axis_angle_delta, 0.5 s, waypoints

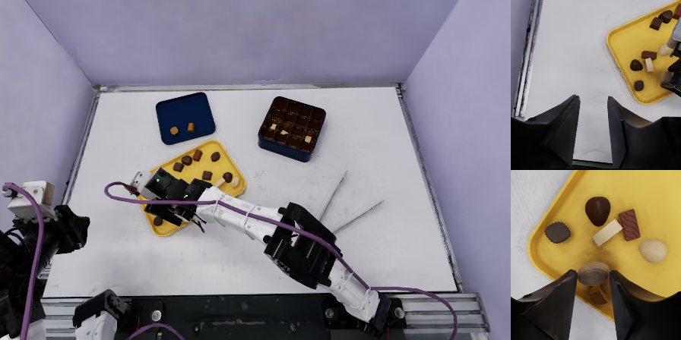R 272 193 46, 23 56 -80, 93 -36 1, 37. L 197 358 211, 84 8 -54, 9 -100 0, 30. Camera 25 -43 803, 44 1 -90, -1 -100 -1

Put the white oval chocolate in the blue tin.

right position: 15.4 -14.3 7.9; rotation: 0.06 -0.05 -1.00 28.0; gripper: 3.1
left rotation: -0.50 0.78 -0.37 0.1; gripper: 3.1
